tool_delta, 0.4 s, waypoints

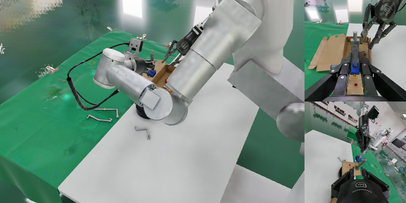R 71 772 1095, -73 56 -40, -68 -47 57, 31. L -5 724 1028, 38 50 78, 90 0 -44, 15. Camera 1033, 0 68 73, 100 0 0

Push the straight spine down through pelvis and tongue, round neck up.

R500500500500500500499 L493498503499499500486
